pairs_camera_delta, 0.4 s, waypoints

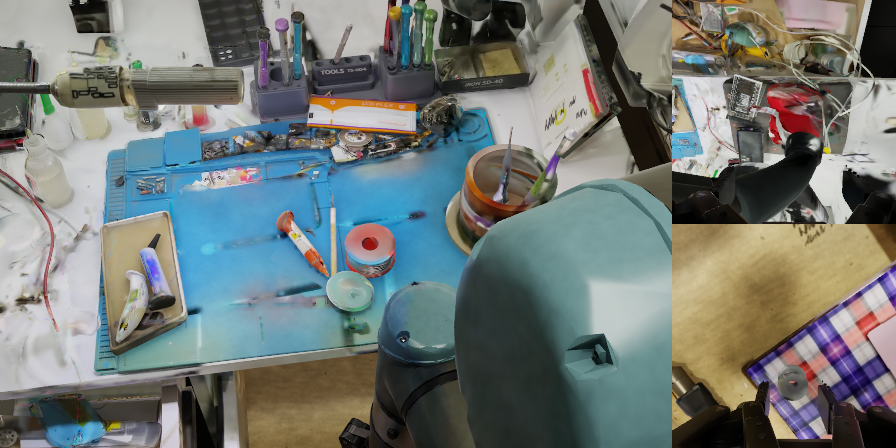R 66 290 950, -2 68 73, 86 39 -34, 43. L -552 20 546, -2 14 99, -99 13 -4, 87. Camera 845, -4 -59 -80

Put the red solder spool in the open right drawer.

R: position x=-15 y=-139 z=-48 rotation rx=+9.4 ry=+21.3 rz=+14.3 grip=+27 | L: position x=+0 y=+0 z=+0 grip=+1
